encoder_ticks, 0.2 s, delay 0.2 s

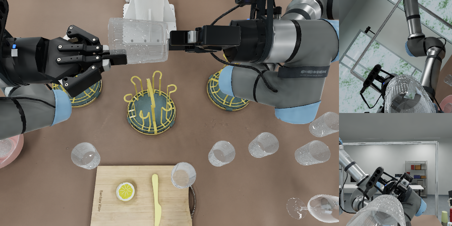R joints 61 -33 56 43 130 52, 595 -65 514, -5 100 0, 100 5 -1, 8. L joints -56 -145 -65 -212 -125 10, 565 18 518, -1 -100 0, -57 0 -82, 88. Camera 834 -16 815, -40 9 -91, 7 100 7
2740,1671,2680,2541,3528,2635,8,1409,400,1310,-365,627,2162,88

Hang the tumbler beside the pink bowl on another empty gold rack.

2740,1671,2680,2540,3528,2635,0,1420,387,1319,-355,632,2172,46
